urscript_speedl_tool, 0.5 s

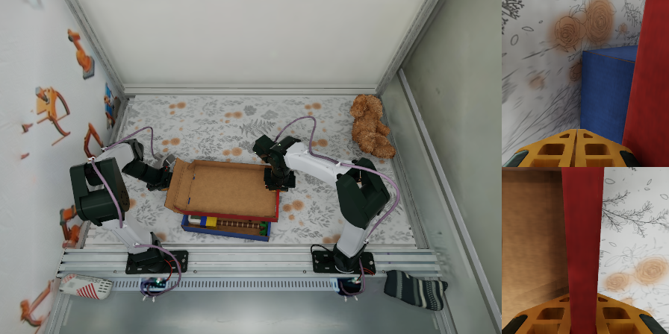R 98 871 415, 2 100 0, 100 -2 -8, 8. L -265 886 431, 67 74 -5, 74 -67 -6, 0. Camera 946, 0 87 50, 100 0 0

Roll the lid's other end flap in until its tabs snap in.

speedl(in_tool([0.000, 0.001, 0.000, 0.00, 0.00, 0.00]), a=5) # right
rq_move(255) # right
speedl(in_tool([0.001, 0.041, -0.003, 0.03, 0.01, -0.01]), a=5) # left
rq_move(254) # left
